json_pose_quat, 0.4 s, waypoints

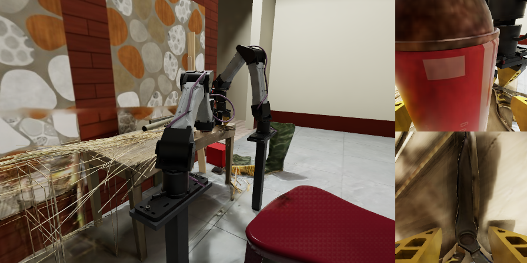R 281 -412 12, 0 1 -100, -58 -81 -1, 46. L 281 -267 85, 51 -86 -3, -86 -51 0, 94. Camera -296 668 288, 55 -80 -25, -82 -57 0
{"right": {"position": [0.281, -0.412, 0.012], "rotation": [0.004, -0.952, 0.307, 0.001], "gripper": 0.046}, "left": {"position": [0.281, -0.267, 0.085], "rotation": [0.341, 0.625, -0.356, 0.605], "gripper": 0.094}}

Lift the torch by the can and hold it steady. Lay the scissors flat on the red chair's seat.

{"right": {"position": [0.282, -0.415, 0.012], "rotation": [0.004, -0.952, 0.307, -0.003], "gripper": 0.000}, "left": {"position": [0.292, -0.267, 0.080], "rotation": [0.331, 0.634, -0.355, 0.602], "gripper": 0.035}}
